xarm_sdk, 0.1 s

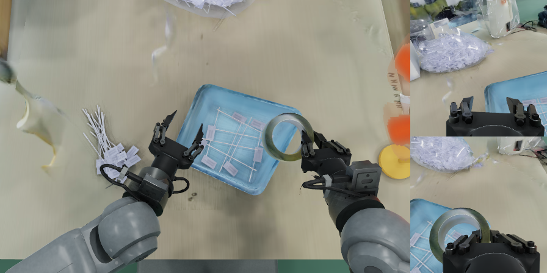R 474 -215 166, 71 7 -71, 10 -100 0, 19. L 507 44 156, 83 -29 -48, -42 -88 -19, 63. Camera 296 3 853, 24 0 -97, 0 -100 -1
right.set_servo_cartesian([473.8, -214.7, 165.6, 179.9, -45.1, 5.7])
right.set_gripper_position(178)
left.set_servo_cartesian([506.6, 44.2, 155.5, -158.1, -58.7, -44.6])
left.set_gripper_position(600)

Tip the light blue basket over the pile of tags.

right.set_servo_cartesian([466.4, -251.7, 170.6, 179.9, -45.6, 3.7])
right.set_gripper_position(0)
left.set_servo_cartesian([491.0, 10.4, 153.6, -158.1, -58.0, -45.6])
left.set_gripper_position(546)
